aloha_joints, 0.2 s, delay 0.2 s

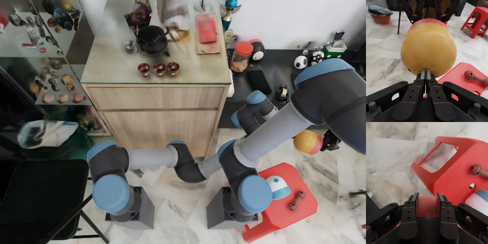R joints -252 -68 109 -119 -94 43, 263 -686 184, -14 20 -97, -90 39 21, 30. L joints -246 40 -69 -105 -134 22, 324 -551 176, -42 -74 -52, -90 38 20, 1. Camera -152 18 1104, 51 -2 -86, 0 -100 2
[-4.288, 0.695, -1.207, -1.824, -2.336, 0.389, 0.01, -4.404, -1.179, 1.908, -2.068, -1.645, 0.745, 0.36]

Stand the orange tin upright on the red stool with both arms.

[-4.296, 0.705, -1.180, -1.773, -2.412, 0.495, 0.00, -4.449, -1.201, 1.995, -2.122, -1.623, 0.796, 0.36]
